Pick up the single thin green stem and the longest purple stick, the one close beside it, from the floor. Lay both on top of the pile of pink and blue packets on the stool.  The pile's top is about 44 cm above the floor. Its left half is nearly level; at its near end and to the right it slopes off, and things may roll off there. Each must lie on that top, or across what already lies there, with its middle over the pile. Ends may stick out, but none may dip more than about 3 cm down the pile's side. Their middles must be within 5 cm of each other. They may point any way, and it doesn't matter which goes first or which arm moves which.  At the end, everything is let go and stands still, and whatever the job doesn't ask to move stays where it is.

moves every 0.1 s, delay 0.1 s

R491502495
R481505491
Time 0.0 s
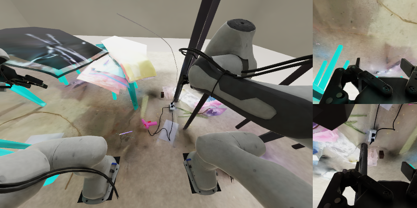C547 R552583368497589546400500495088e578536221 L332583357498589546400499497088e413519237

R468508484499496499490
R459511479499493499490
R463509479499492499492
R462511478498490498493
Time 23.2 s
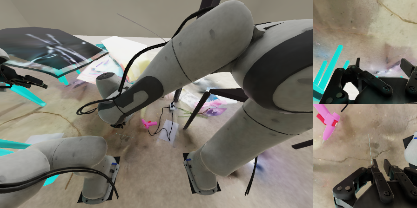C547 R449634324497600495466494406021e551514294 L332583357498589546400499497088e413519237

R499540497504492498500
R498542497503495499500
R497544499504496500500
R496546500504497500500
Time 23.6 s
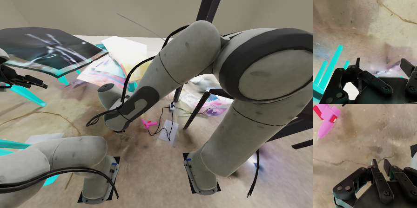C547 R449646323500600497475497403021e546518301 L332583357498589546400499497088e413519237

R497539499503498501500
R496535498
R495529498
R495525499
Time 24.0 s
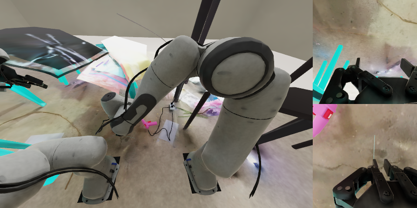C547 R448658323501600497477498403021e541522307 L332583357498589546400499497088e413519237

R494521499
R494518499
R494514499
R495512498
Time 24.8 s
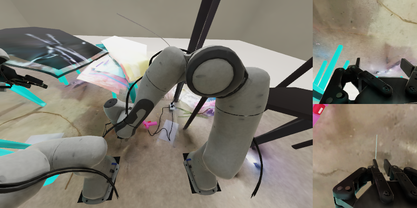C547 R448667323501600498477498403021e536527312 L332583357498589546400499497088e413519237

R496505498
R496502499
R497501499
R497500498
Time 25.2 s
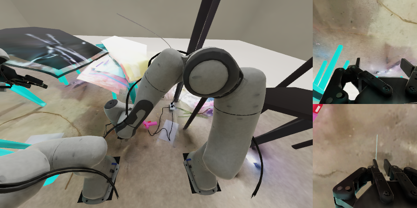C547 R447669323502600498477498403021e535528312 L332583357498589546400499497088e413519237

R497500498
R498501497
R500501498
R502501499
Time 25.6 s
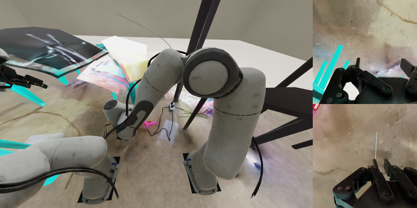C547 R446669323500600499477499403021e534528312 L332583357498589546400499497088e413519237

R503500500
R503500500
R503499500
R502499500
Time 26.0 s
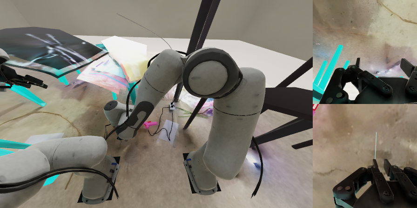C547 R446669323500600499477499403021e534528312 L332583357498589546400499497088e413519237

R501498500
R501498501
R501498501
R501498501
R501498501
R501498501
R501498501
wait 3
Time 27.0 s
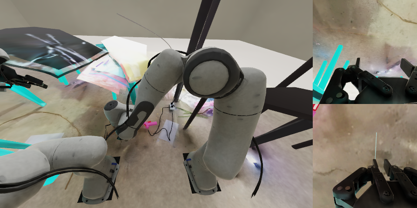C547 R446669323499600500477500403021e535528312 L332583357498589546400499497088e413519237

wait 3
R500502502
R500505503
R500507504
R499509504
R498511503
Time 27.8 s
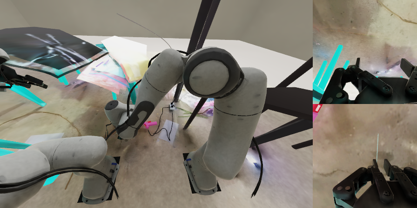C547 R447669324500600500476500403021e535527312 L332583357498589546400499497088e413519237

R497513502
R496515500
R495516499
R494515498
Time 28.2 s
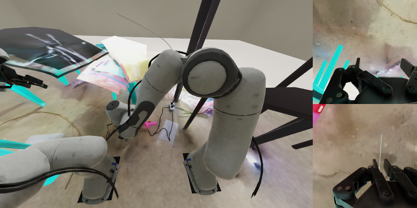C547 R448671325500600500477500403021e535528313 L332583357498589546400499497088e413519237

R494515498
R493514497
R493514497
R492514497
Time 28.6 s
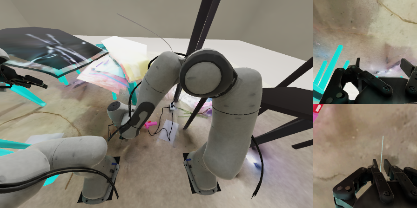C547 R448673325500600500477500403021e534529314 L332583357498589546400499497088e413519237

R492515497
R492515497
R492515498
R492515498
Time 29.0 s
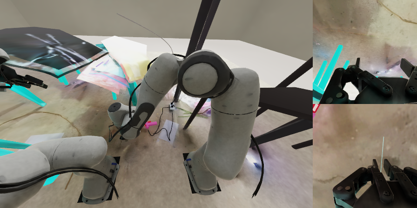C547 R449675325500600500477500403021e533530314 L332583357498589546400499497088e413519237

R500500500
hold
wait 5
R500502499
R500503499
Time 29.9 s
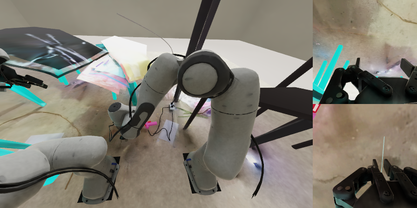C547 R449675326500600500476500403021e533530314 L332583357498589546400499497088e413519237

R499504499500499500492
R499504499500499500492
R500505499500499500490
R500505499
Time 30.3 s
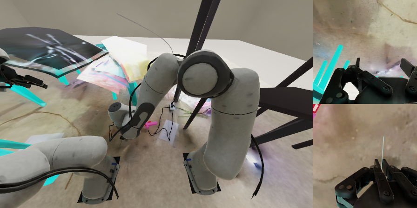C547 R449675326500600500476500403012e533530314 L332583357498589546400499497088e413519237

R500505499500499500488
R500505499500499500492
R499506499500499500493
R499506500
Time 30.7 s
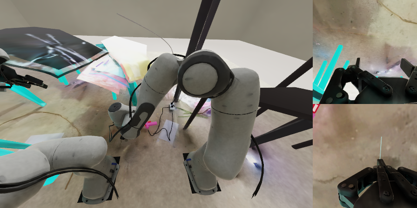C547 R449675325500600500476500403001e533530314 L332583357498589546400499497088e413519237

R499506500
R499506500
R499506500
R499506500
R499506500
R499506500
R499506500
R499506500
R499503499500500500519
R500500499500500500519
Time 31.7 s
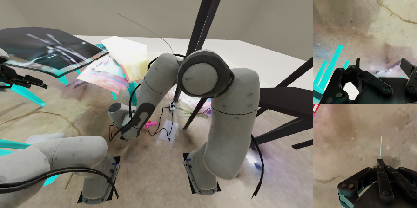C547 R449675325500600500476500403002e533530314 L332583357498589546400499497088e413519237

R500497499500500500517
R500494498500500500508
R499489498
R499485498
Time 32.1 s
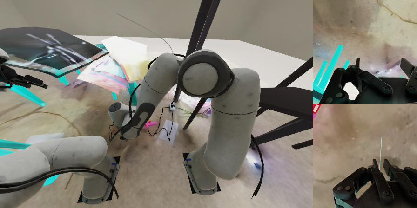C547 R449675326500600500476500403021e533530314 L332583357498589546400499497088e413519237

R499485498
R501488498
R502491498
R503494498
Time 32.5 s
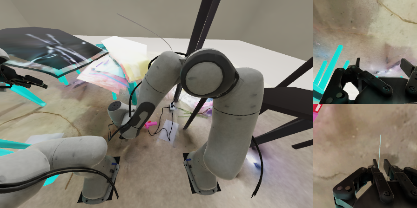C547 R448672326498600500476500403021e534528313 L332583357498589546400499497088e413519237

R502495498
R502495498
R502496499
R501496500
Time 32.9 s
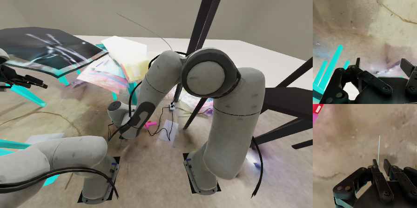C547 R448672325499600500476500403021e534528313 L332583357498589546400499497088e413519237

R501498500
hold
hold
hold
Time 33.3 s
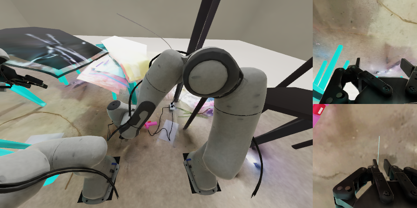C547 R449671325500600500476500403021e535528312 L332583357498589546400499497088e413519237

hold
R497503501
R495504501
R493505502
R492508502
R491511502
R491512503
R490513503
R490514503
R490514504
R490515504
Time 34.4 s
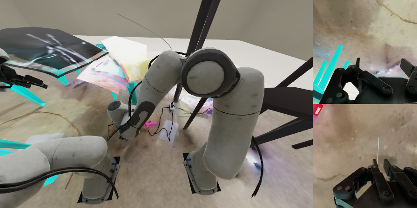C547 R449672325500600499476499403021e534528313 L332583357498589546400499497088e413519237

R490515504
R490515504
R489515504
R488516504
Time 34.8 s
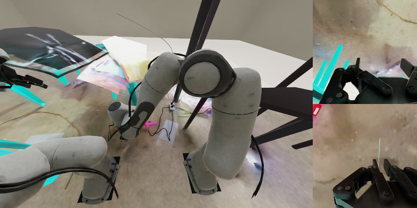C547 R450674325501600499476499403021e534529314 L332583357498589546400499497088e413519237

R488516504
R488516503
R488519503
R500500500500500500500
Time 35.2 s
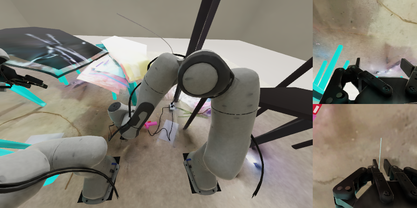C547 R449675325501600499477499403021e533530314 L332583357498589546400499497088e413519237

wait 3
R500502500
R500503500
R500504500500500500492
R500504500500500500492
R500505500500500500490
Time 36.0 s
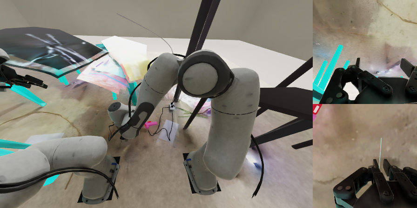C547 R449675325501600499477499403016e533530314 L332583357498589546400499497088e413519237

R500505500
R500505500500500500489
R500505500500500500492
R500506500500500500493
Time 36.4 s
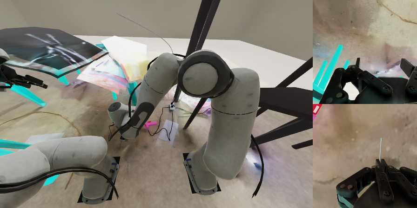C547 R449675325501600499477499403004e533530314 L332583357498589546400499497088e413519237

R499506501
R499506501
R499506501
R499506501
R499506501
R499506501
R499506501
R499506501
R499506501
R500503500500500500519
R500501500500500500519
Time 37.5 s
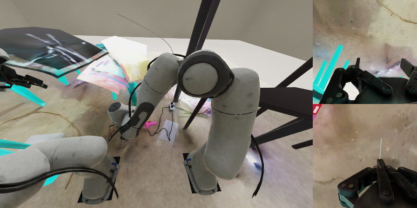C547 R449675325501600499477499403002e533530314 L332583357498589546400499497088e413519237

R500497499500500500517
R500494497500499500508
R499489497
R499485497
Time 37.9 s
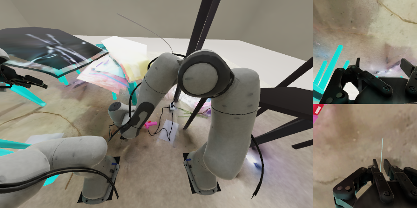C547 R450675326501600499477500403020e533530314 L332583357498589546400499497088e413519237

R499485497
R500485498
R501486499
R501486499
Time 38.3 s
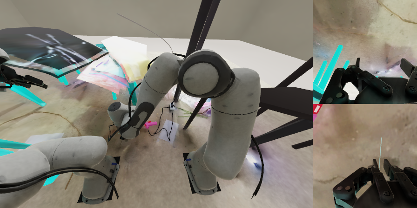C547 R449674325501600499477499403021e533530314 L332583357498589546400499497088e413519237

R501487499
R501487499
R501488500
R502492500
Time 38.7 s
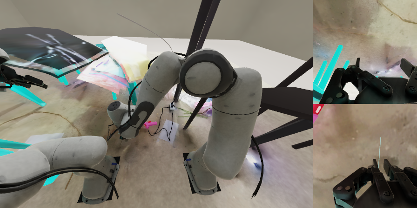C547 R449673325501600499477499403021e534529314 L332583357498589546400499497088e413519237

R502496500
hold
R501502499
R500502499
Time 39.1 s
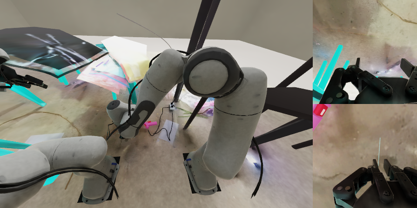C547 R450670325501600500478500403021e535527312 L332583357498589546400499497088e413519237

R499502500
R498501500
R498501500
R497501500
R497501500
R497501500
R497501500
R497501500
R497501500
R497501500
R497501500
R498501500
R498501500
R498502500
R498502500
R499501499
hold
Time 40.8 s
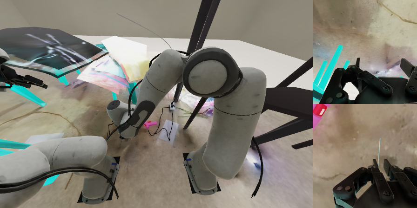C547 R449671325501600499478500403021e535528313 L332583357498589546400499497088e413519237

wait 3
R498501501
R495502502
R493504502501500501500
R492505502
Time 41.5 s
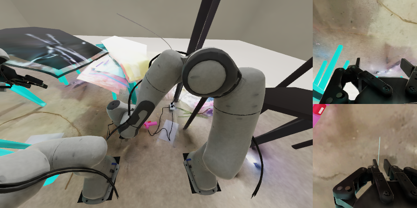C547 R449671325501600499477499403021e535528313 L332583357498589546400499497088e413519237

R493508502
R494509503
R496510504
R498510505
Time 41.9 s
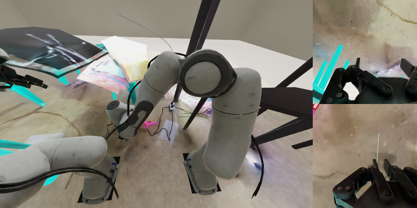C547 R447672325500600498478498403021e534529314 L332583357498589546400499497088e413519237

R499510505
R499510505
R499510504
R499509504
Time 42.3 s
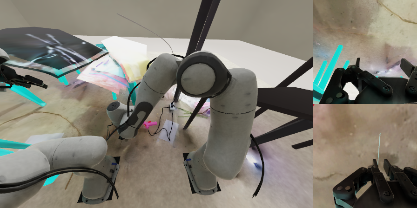C547 R447675325500600498478498402021e532531315 L332583357498589546400499497088e413519237

R500500500500500500500
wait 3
R500502500
R500503500
R500504500500500500492
R500504500500500500492
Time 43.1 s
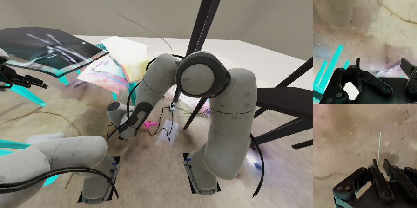C547 R446675325500600498478498402020e532531315 L332583357498589546400499497088e413519237

R500505500500500500491
R501505500
R501505500500500500488
R501505500500500500491
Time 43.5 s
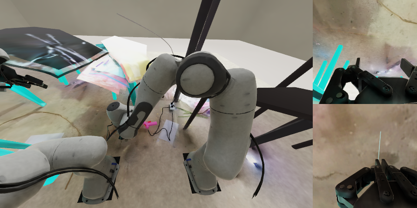C547 R446675325500600498478498402009e532531315 L332583357498589546400499497088e413519237

R501506500500500500493
R501505500
R501505500
R501505500
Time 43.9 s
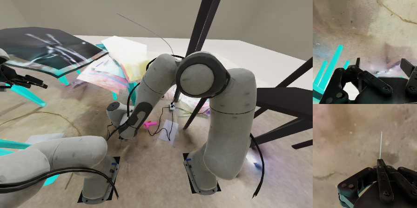C547 R446675325499600498478498402001e532531315 L332583357498589546400499497088e413519237

R501505500
R501505500
R501505500
R501505500
R501505500
R501505500
R501503500500500500520
R500500500500500500520
R501496500500500500517
R502493501500500500508
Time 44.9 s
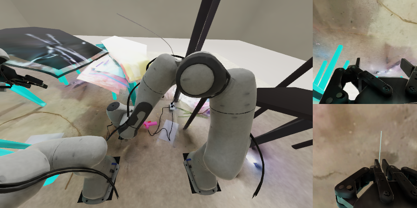C547 R446675325499600498479498402017e532531315 L332583357498589546400499497088e413519237

R502489501
R502484501
R502485502
R503486502
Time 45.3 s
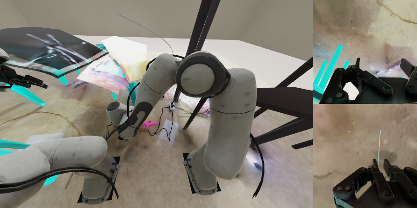C547 R445674324499600497478497402021e532531315 L332583357498589546400499497088e413519237

R505488503
R506489502
R506490502
R506490502
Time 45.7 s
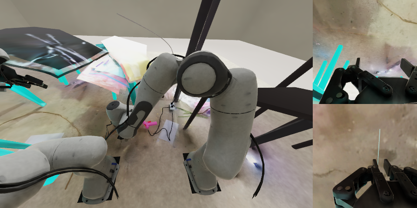C547 R445673325498600497478497402021e533530315 L332583357498589546400499497088e413519237

R506491502
R506493501
R505496500
R504499499
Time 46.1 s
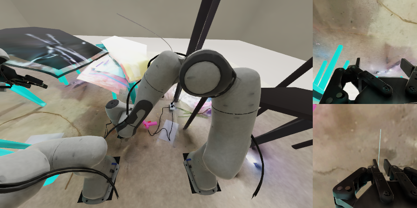C547 R445671325499600498478498402021e534529314 L332583357498589546400499497088e413519237

R503501499
R501502499
hold
hold
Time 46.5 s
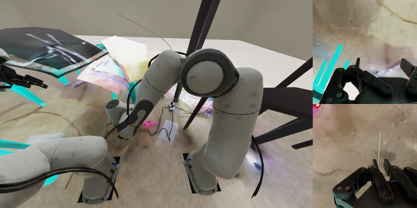C547 R446671325500600498479498402021e534529314 L332583357498589546400499497088e413519237

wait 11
R499503501501500500500
R500506501502501499500
R500509501
R500511501
R499512501
R498511502
R498510502
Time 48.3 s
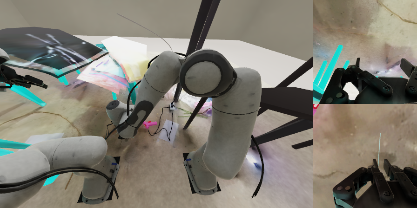C547 R447672325500600498478498402021e534529314 L332583357498589546400499497088e413519237

R497509502
R497507503
R497507503
R497506503
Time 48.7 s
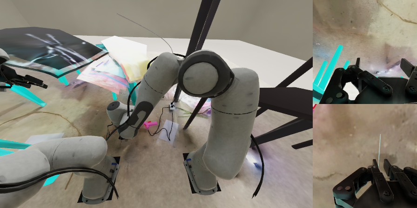C547 R447673324500600497478498402021e533530315 L332583357498589546400499497088e413519237

R497505503
R497505503
R497504503
R497504502
R498503501
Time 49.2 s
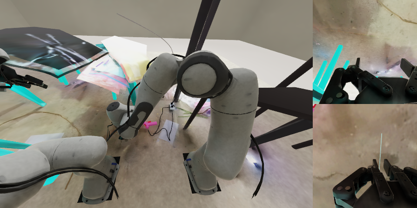C547 R447674325500600499478499402021e532530314 L332583357498589546400499497088e413519237

hold
hold
hold
hold
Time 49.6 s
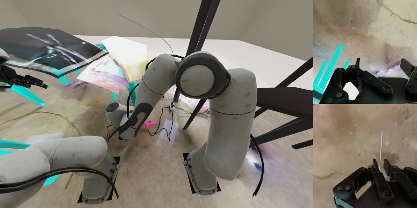C547 R446675325500600500478500403021e532531314 L332583357498589546400499497088e413519237

hold
R501502500500499500495
R501503500500499500495
R501504499500500500492
R502505499
R502505499500500500494
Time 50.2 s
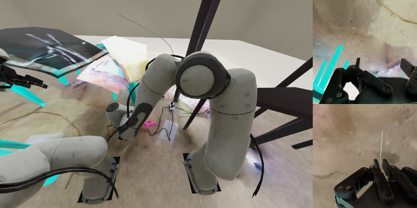C547 R446675325500600500478500402013e532531314 L332583357498589546400499497088e413519237

R502505499
R502505499
R502505499
R503505499
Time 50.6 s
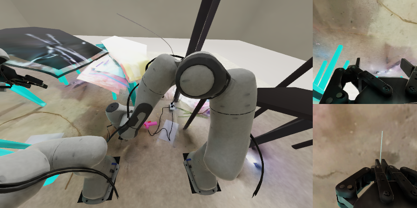C547 R446675325500600500478500402009e531531314 L332583357498589546400499497088e413519237

R503505499
R503505499
R503505499
R503505499
R503505499
R503505499
R503505499
R503505499
R503505499
R503505499
R503505499
R503505499
R503505499
R503505499499500500495
R503505499499500500495
R503505499499500500492
R503505499
R503506499
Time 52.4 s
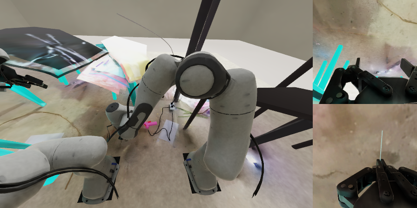C547 R446675325499600500478500402003e531531314 L332583357498589546400499497088e413519237

R503504499
R503504499
R503504499
R503504499
R503504499
R503504499
R503504499
R503504499
R503504499
R503501499
R503498499
R503496499
R504493499
R504491499
R504490499
R504490499
R504490499
R504490499
R504490499
R504490499
R504491499
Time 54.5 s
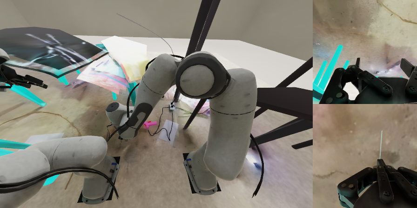C547 R445674325499600500477500403001e532531314 L332583357498589546400499497088e413519237

R505493499
R504496498
R503498499
hold
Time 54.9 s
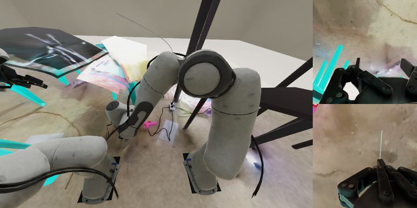C547 R446672325499600500478500402001e533529314 L332583357498589546400499497088e413519237

hold
hold
hold
R498501500
R498501500
R498501500
R498501500
R498501500
R498501500
R498501500
R498501500
R498501500
R498501500
R498501500
R498501500
R498501500
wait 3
